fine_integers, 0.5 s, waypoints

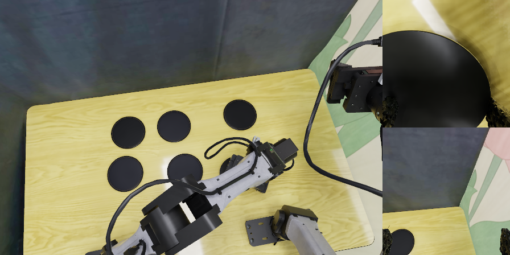R 260 -315 438, 84 -23 -48, -20 -97 12, 93. L 161 -160 16, 3 2 -100, -58 -81 -3, 77. Camera 67 22 824, 33 -6 -94, -18 -98 0
25964,-31469,43831,25357,-1608,14699,9281,16143,-16000,1597,-29681,9481,-372,7726

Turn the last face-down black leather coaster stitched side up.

25988,-31484,43823,25355,-1618,14699,9340,16551,-15780,2076,-31944,10328,1449,7047
